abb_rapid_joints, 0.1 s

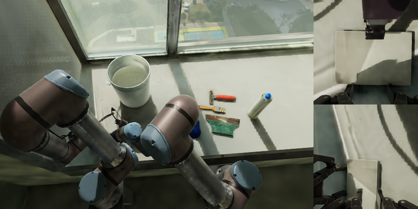R joints 138 -44 115 -196 -73 -112, 285 324 41, 14 60 -79, -19 -77 -61, 27. L joints -45 -112 -150 -8 90 -30, 315 426 11, 0 0 -100, -97 25 0, 61. Camera -93 43 1121, 48 -2 -88, -7 -100 -2
T_ROB_R: MoveAbsJ [138.0,-43.8,115.2,-195.8,-73.4,-112.4], vmax, fine, tool0;
T_ROB_R: g_MoveTo 27.3;
T_ROB_L: MoveAbsJ [-45.4,-112.1,-150.5,-7.9,89.7,-30.3], vmax, fine, tool0;
T_ROB_L: g_MoveTo 60.8;

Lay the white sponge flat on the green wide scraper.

T_ROB_R: MoveAbsJ [137.4,-41.7,114.4,-196.3,-71.8,-114.8], vmax, fine, tool0;
T_ROB_R: g_MoveTo 27.9;
T_ROB_L: g_MoveTo 60.2;
